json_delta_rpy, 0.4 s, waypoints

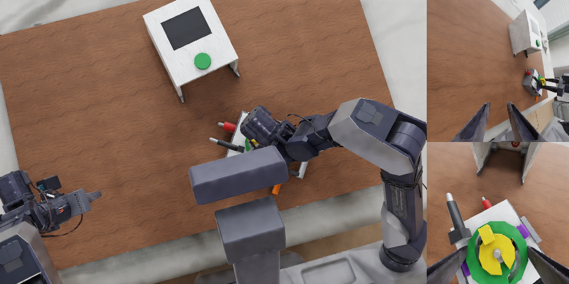R 280 -124 114, 23 12 -97, 42 -91 -1, 80. L 265 274 189, 18 -60 -78, -2 -80 60, 26. Camera 136 39 1342, 15 -4 -99, -28 -96 0

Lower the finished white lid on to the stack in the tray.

{"right": {"position": {"x": -1.1, "y": -2.1, "z": -1.7}, "rotation": {"roll": -0.3, "pitch": 0.1, "yaw": -0.1}, "grip": 0.42}, "left": {"position": {"x": -0.2, "y": 0.0, "z": -0.2}}}
